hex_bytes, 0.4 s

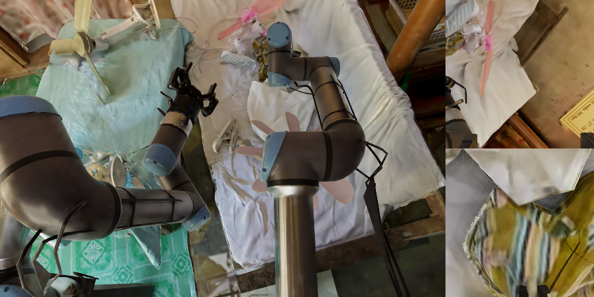R 184 1034 824, 20 88 44, -92 0 40, 10. L -106 746 540, 30 17 94, -68 -65 34, 87. Camera 1030, -6 92 38, 100 6 0

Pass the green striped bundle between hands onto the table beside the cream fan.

6808623EC7687F4708FFE800800800800800800001
